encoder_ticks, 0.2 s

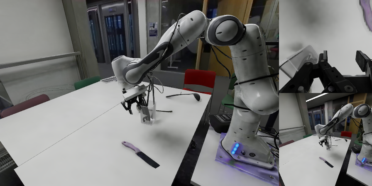R joints 19 20 2 -106 -7 114 51, 553 182 204, -15 -17 -97, 43 87 -22, 56. Camera 90 750 657, 54 -73 -41, -81 -58 -5
2262,2277,2069,847,1973,3351,2628,56

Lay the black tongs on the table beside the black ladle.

2287,2194,2032,791,1877,3357,2776,55
